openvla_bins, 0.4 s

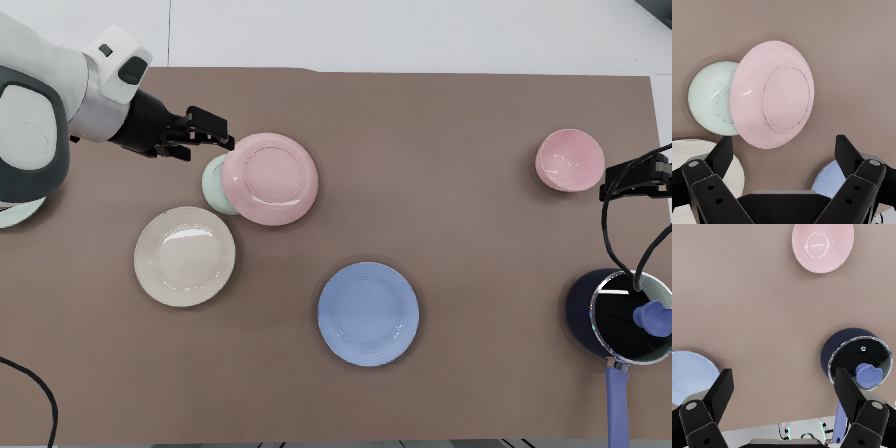R 374 -31 447, 1 14 99, 99 15 -4, 88. L -200 -117 577, 41 12 90, 91 -11 -40, 88. Camera 755, 2 -17 -99

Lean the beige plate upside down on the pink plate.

128 128 128 128 128 128 255 128 128 128 128 128 127 255
